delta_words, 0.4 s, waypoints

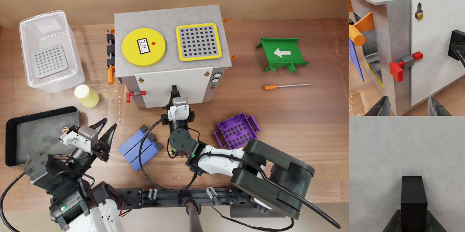R -3 609 260, -10 4 99, 99 1 10, 14. L -192 553 145, 48 17 86, 87 0 -49, 30. Camera 783, -1 96 30, 100 1 0

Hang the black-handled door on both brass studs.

R right 2 down 15 tipright 1 close 14 L right 0
